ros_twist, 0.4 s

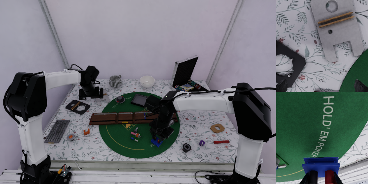R 173 -85 59, -18 17 -97, -64 -77 -1, 33. L 439 303 83, 35 9 -93, 17 -99 -3, 94. Camera -167 -1 655, 76 2 -65, 2 -100 0

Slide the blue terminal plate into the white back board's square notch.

right_twist: {linear: {x: 0.000, y: 0.000, z: 0.000}, angular: {x: 0.00, y: 0.00, z: 0.00}}
right_gripper: {position: 0.024}
left_twist: {linear: {x: 0.110, y: -0.013, z: -0.048}, angular: {x: 0.00, y: -0.11, z: 0.24}}
left_gripper: {position: 0.095}
